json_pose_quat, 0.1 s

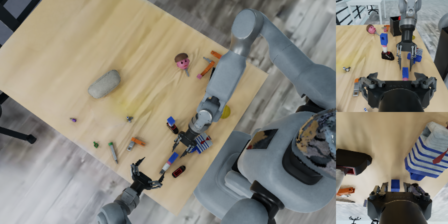R 295 144 17, 5 67 -74, -100 8 0, 42. L 343 243 124, 0 -81 -59, -100 0 0, 102. Camera 251 250 1356, 14 -18 -97, -82 -57 -1
{"right": {"position": [0.295, 0.144, 0.017], "rotation": [0.264, -0.634, 0.685, 0.244], "gripper": 0.042}, "left": {"position": [0.343, 0.243, 0.124], "rotation": [0.319, 0.631, -0.630, 0.322], "gripper": 0.102}}

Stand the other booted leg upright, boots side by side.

{"right": {"position": [0.296, 0.146, 0.018], "gripper": 0.000}, "left": {"rotation": [0.319, 0.630, -0.631, 0.321]}}
